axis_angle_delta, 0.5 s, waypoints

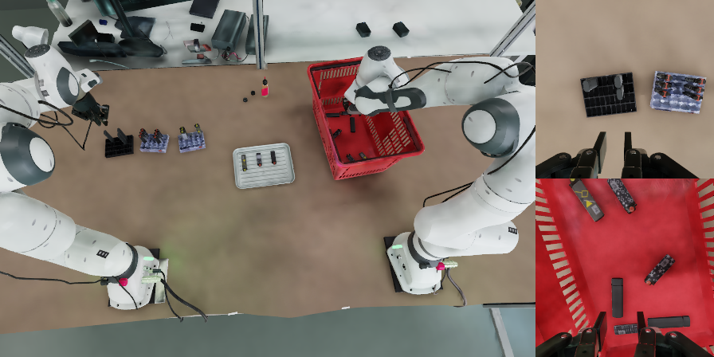R 567 -379 137, 8 -5 -100, 8 100 -4, 36. L 522 644 213, 0 0 -100, 2 -100 0, 22. Camera -175 15 1166, 41 -1 -91, -5 -100 -1

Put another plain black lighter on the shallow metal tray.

right position: 1.3 -2.2 -10.2; rotation: 0.22 -0.37 -0.90 2.4; gripper: 3.7
left position: 0.0 0.0 0.0; rotation: 0.70 0.40 0.59 0.1; gripper: 2.2
